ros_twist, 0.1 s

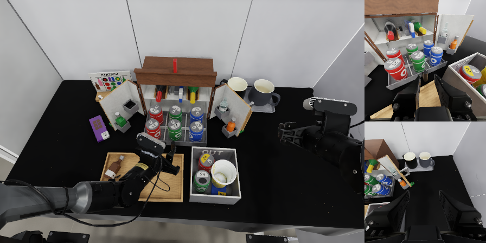R 282 -340 235, 72 -7 -69, -12 -99 -2, 70. L 292 1 96, 77 -42 -48, -47 -88 1, 30. Camera 21 -49 638, 57 1 -82, 2 -100 0

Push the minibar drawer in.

right_twist: {linear: {x: 0.000, y: 0.000, z: 0.000}, angular: {x: 0.00, y: 0.00, z: 0.00}}
right_gripper: {position: 0.070}
left_twist: {linear: {x: -0.001, y: 0.002, z: 0.004}, angular: {x: 0.00, y: 0.00, z: 0.00}}
left_gripper: {position: 0.031}
